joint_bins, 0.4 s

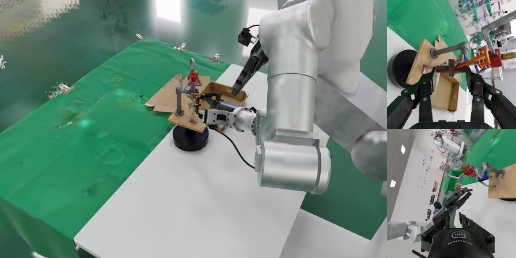R joints -5 41 -89 115 107 -71 81, 192 9 333, 9 93 -36, 20 -37 -91, 31. L joints 14 -51 141 -121 84 35 98, 296 66 258, 81 -42 -41, 18 -49 85, 48. Camera -159 901 1033, 37 -63 -68, -86 -50 0

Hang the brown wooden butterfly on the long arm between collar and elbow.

134 133 128 136 127 124 125 64 113 126 128 134 138 118 125 76
